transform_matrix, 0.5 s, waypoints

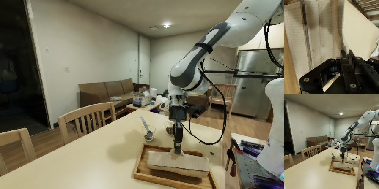R 369 281 127, -24 55 -80, -29 74 60, 9. Camera 281 666 437, 54 -81 -23, -83 -56 1
matrix: -0.927 -0.292 -0.236 0.369 -0.375 0.743 0.554 0.281 0.013 0.602 -0.798 0.127; gripper: 0.009

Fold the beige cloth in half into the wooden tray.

matrix: -0.932 -0.281 -0.227 0.369 -0.361 0.739 0.569 0.292 0.008 0.612 -0.791 0.117; gripper: 0.000
